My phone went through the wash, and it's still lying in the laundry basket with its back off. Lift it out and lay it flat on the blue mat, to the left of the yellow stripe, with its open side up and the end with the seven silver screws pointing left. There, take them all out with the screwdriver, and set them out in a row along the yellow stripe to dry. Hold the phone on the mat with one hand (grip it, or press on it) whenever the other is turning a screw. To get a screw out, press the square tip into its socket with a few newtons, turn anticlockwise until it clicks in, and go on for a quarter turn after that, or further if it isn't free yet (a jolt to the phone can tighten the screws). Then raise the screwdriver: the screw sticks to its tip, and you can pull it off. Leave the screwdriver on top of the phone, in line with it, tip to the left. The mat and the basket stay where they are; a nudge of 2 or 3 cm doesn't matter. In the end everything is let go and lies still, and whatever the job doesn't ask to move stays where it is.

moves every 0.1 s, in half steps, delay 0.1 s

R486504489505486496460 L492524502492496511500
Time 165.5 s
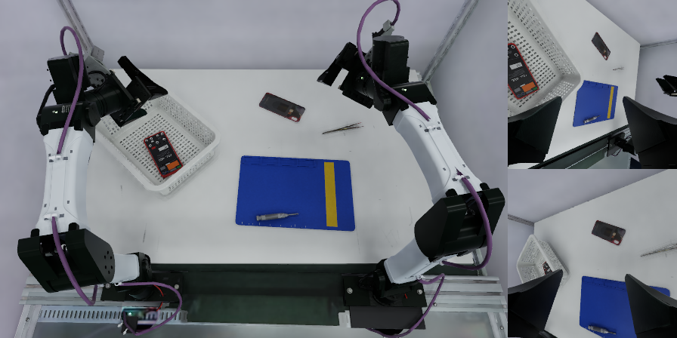C561 R550667404474553581585552493092 L439661385540550577570429510092

R474508477510472489460 L482546504484492523500
R464522462512458483460 L473572508474488534500
R459518451518450478486 L466588512469486543500
R453506443523444478491 L460588514469484548500
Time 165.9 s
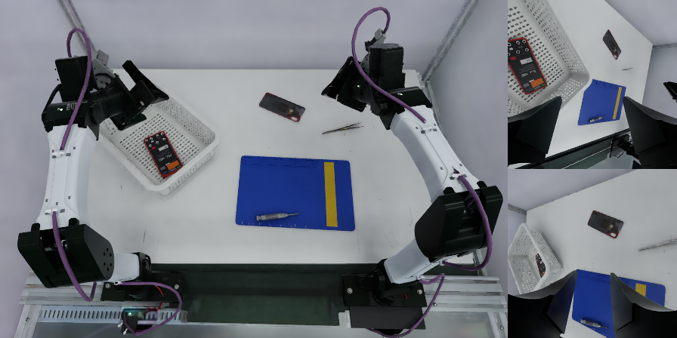C561 R549675401470558576588547499046 L437668385533560573575436519092

R450500442527442476500 L457580516473484550500
R451502443527442476500 L454570519476484551500
R454512444525442477500 L453568522476484551500
R454520440520442477500 L454566524475480550500
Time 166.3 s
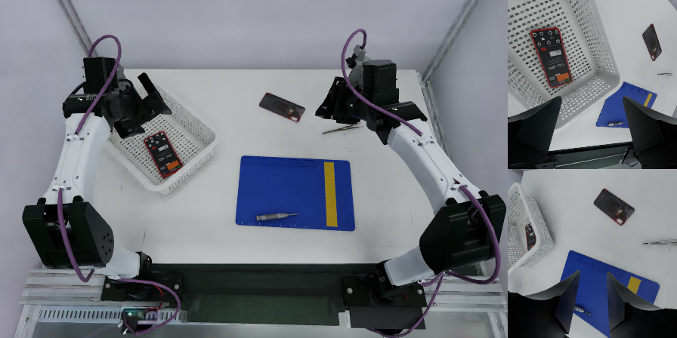C561 R543680392458559569590537522041 L434683387514577562584457533092

R457526436518442476500 L456568523473478546500
R458528434514442478500 L457566520475478545500
R461532428511442477500 L457562520477476544500
R472518445509456482500 L463538515485480534500
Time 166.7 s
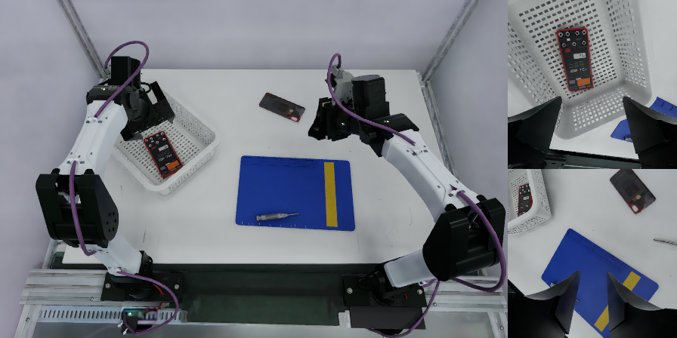C561 R538688383449563559585526545041 L430696389494587549588482544092

R472520445510456484500 L470538525496482529500
R472518445510456484500 L474542534505486524500
R475514452509462487500 L479536536509488520500
R471518447509458487500 L489552534519492511500
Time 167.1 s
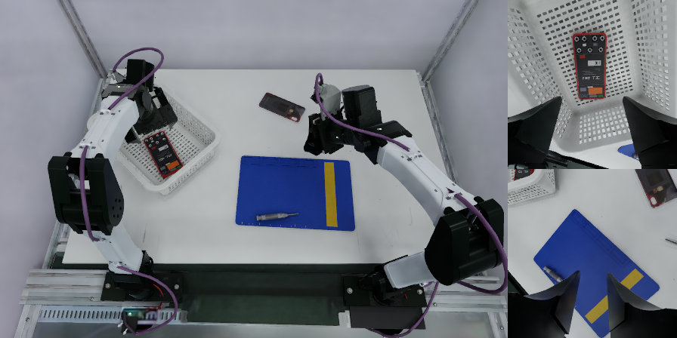C561 R534694376445567550577518561041 L426704391479588543587496550092

R469522444510454484500 L494558529527496505500
R467534438509450482500 L497566517525498501500
R465540435507448481500 L498558510522502501500
R473530448506458484500 L500524518524502500500
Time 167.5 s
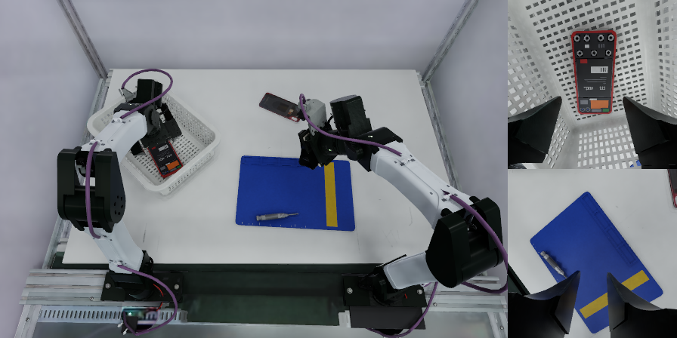C561 R530700369442571541566511575041 L426720390476587543586498551092

R480532452507458481500 L499496527522502501500
R482538453509458476500 L501474530522502499500
R478550444510452473500 L501466530520502500500
R477558438508450470500 L499468522515502499500
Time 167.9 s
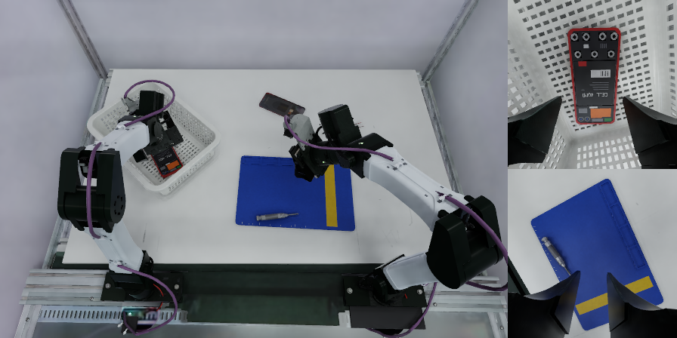C561 R527704362441575532551503586041 L426725390477585546586496551092

R477560438506448471500 L501470517513502500500
R479560441506448471500 L502472514512502501500
R479560441506448471500 L501474513509502500500
R480556443504450471500 L500482509507502501500
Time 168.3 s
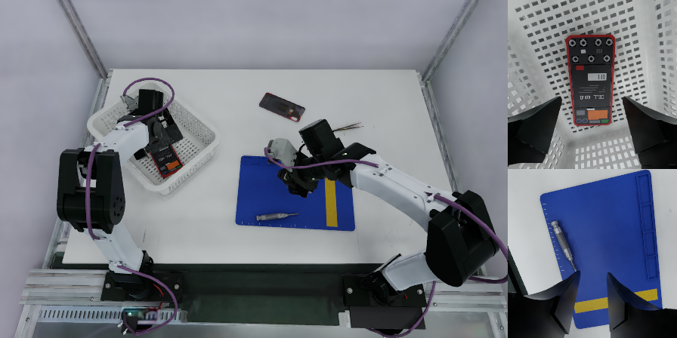C561 R522712353445581520528495596041 L426723392477584550586494550092

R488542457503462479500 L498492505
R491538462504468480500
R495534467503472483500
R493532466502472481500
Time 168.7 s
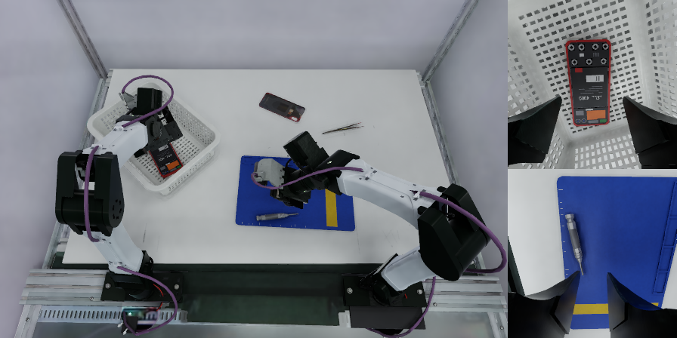C561 R518717347449585512509491599041 L426721393477582552587493549092

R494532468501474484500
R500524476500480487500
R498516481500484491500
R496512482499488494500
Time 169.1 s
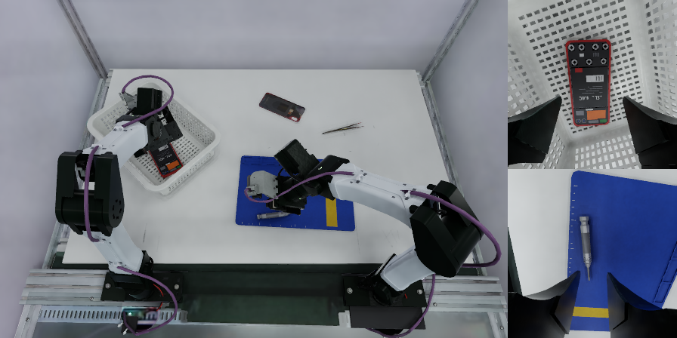C561 R517721344453588508498490599041 L426721393477582552587493549092

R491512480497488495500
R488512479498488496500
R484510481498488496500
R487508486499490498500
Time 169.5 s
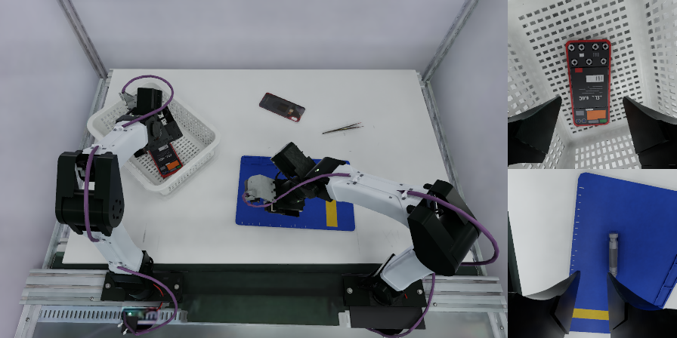C561 R515722342453588506494490599041 L426721393477582552587493549092

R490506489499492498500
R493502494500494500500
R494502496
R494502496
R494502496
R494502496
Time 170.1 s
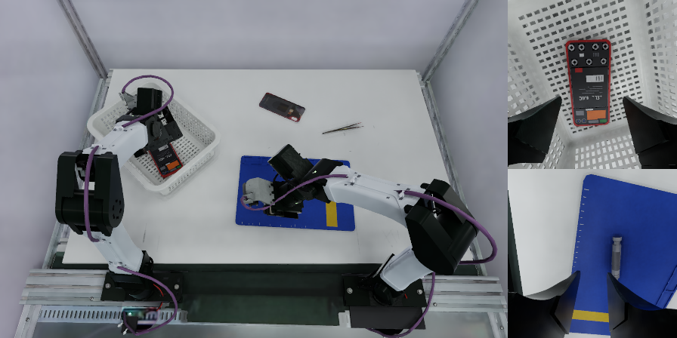C561 R515722341454589505492490599041 L426721393477582552587493549092

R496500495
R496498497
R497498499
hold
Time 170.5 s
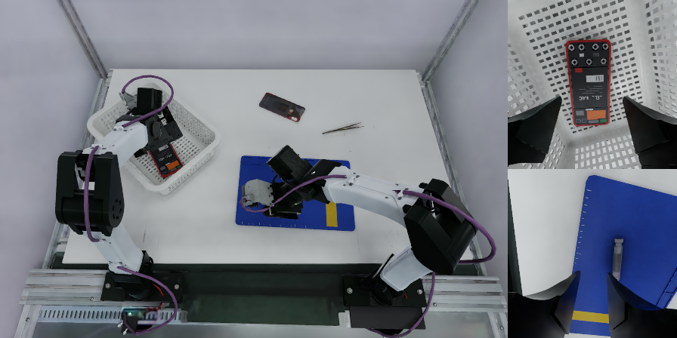C561 R514723340454589504490490599041 L426721393477582552587493549092

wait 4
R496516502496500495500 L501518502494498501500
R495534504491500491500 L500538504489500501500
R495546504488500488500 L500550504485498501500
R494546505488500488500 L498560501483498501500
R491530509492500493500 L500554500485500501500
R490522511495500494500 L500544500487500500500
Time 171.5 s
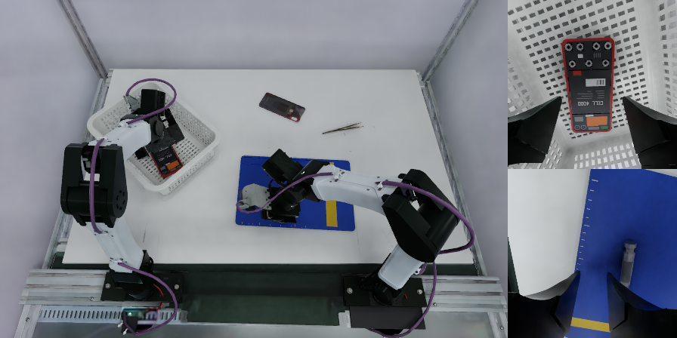C561 R515731339461592497489498599041 L426727393477585547587496550092

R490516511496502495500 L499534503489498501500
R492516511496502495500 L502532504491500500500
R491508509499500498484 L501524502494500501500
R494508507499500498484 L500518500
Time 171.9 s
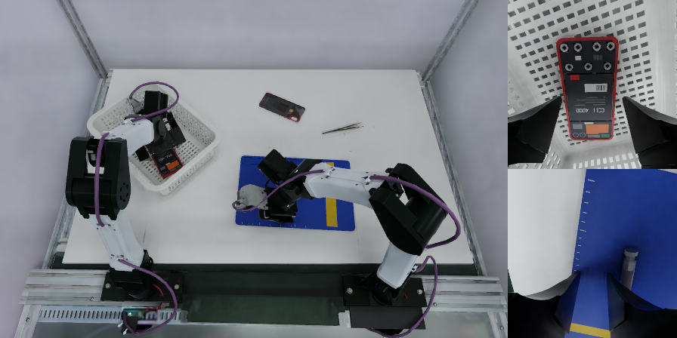C561 R514734340463593495489501599039 L426732393477587543587499550092

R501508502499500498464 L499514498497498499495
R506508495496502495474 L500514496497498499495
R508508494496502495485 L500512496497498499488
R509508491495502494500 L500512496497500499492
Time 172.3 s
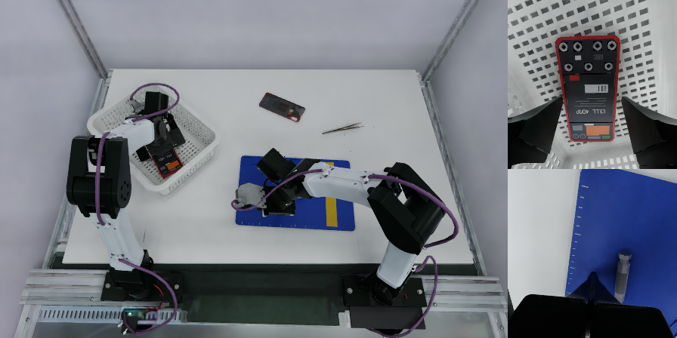C561 R513734341462593497489499599000 L426732393477587543587499550086

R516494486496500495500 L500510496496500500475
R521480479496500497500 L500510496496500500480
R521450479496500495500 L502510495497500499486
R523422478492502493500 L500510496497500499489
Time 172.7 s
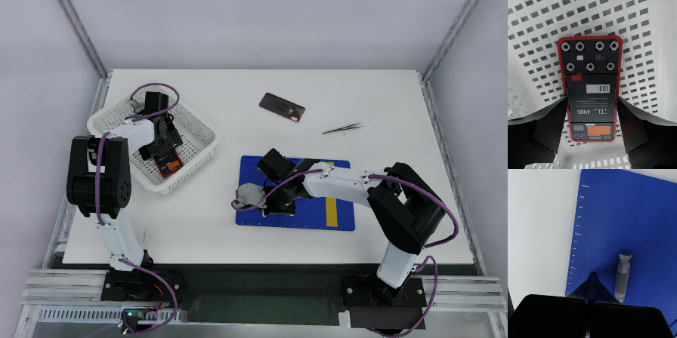C561 R513734341463593496489499599000 L426732393476587543587499550072

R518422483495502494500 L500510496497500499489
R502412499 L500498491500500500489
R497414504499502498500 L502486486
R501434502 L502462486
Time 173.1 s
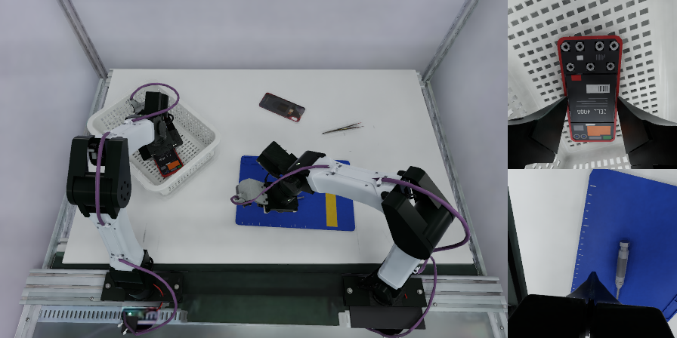C561 R513725340464593495488501599000 L426732393476587543587499550072

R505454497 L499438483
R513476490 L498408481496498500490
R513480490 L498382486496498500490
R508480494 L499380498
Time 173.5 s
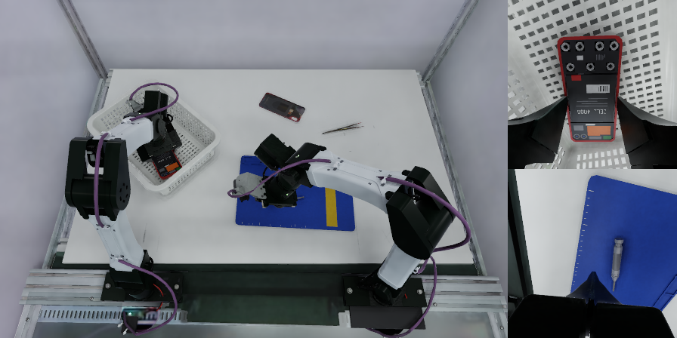C561 R513720341464593495488501599000 L426729390476589538587502550072

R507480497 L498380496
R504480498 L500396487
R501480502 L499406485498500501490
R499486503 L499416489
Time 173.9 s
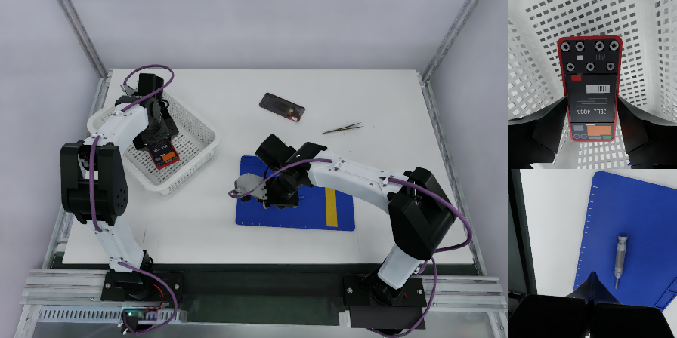C561 R514719340465594494488502599000 L426716391476589538587502550072

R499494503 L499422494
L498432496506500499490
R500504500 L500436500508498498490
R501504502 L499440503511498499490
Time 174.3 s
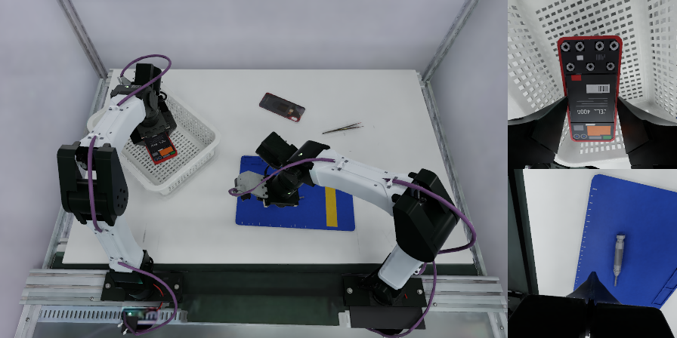C561 R514717340464593495489502599000 L426710391476590536587503550072

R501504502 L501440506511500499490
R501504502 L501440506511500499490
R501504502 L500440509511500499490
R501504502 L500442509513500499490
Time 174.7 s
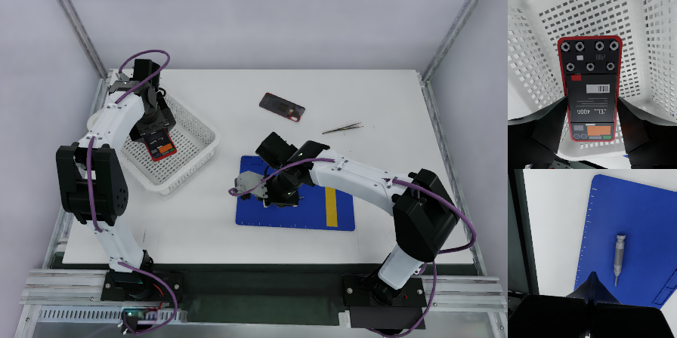C561 R514717340464593495489502599000 L426707392476590537587503550072

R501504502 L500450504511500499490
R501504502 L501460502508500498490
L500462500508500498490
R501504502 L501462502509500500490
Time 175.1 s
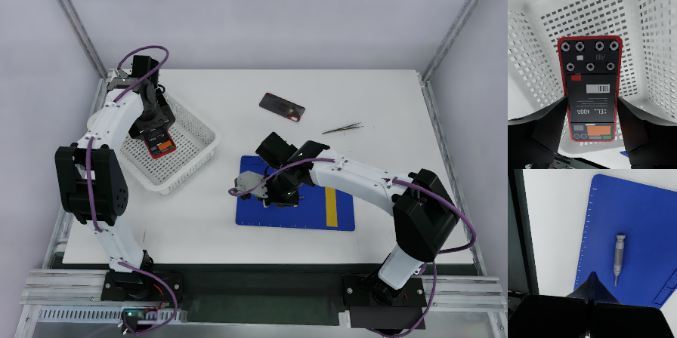C561 R514717340465593495489502599000 L426705393476590538587502550072

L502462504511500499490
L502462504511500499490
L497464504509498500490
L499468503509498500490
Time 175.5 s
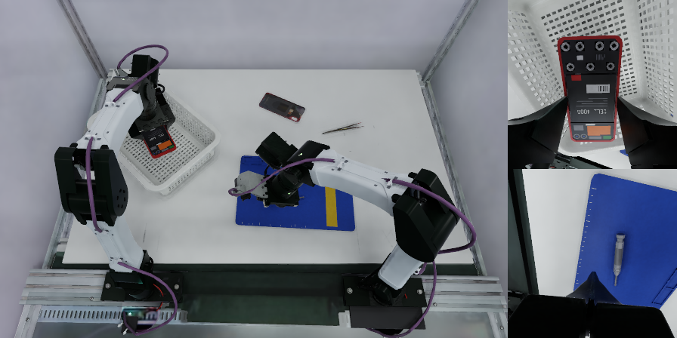C561 R514717340465593495489501599000 L426703393476589538587502550072

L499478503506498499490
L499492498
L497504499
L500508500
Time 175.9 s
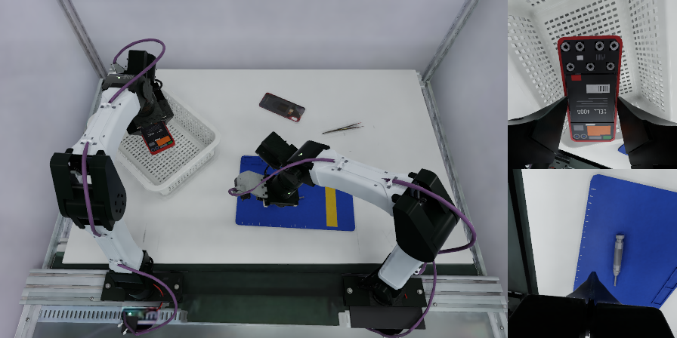C561 R513717341464593495489501599000 L426699393477588542587499550072

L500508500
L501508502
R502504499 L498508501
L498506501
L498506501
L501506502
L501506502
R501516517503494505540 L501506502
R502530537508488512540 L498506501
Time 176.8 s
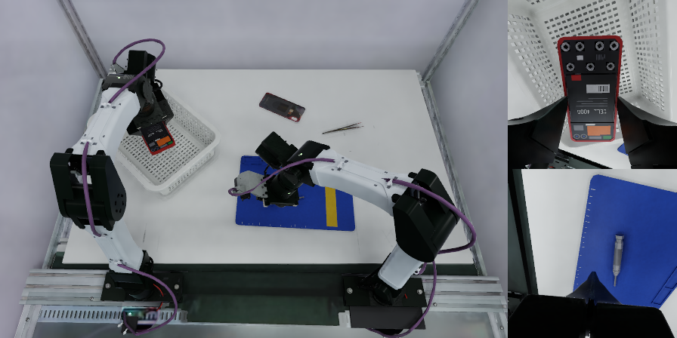C561 R513717341464593495489501599003 L426699393477588542587499550072

R509540551511486515533 L498506501
R514544558511486515500 L500506500
R509540553509486515500 L501506502
R504538547509486514500 L500506500
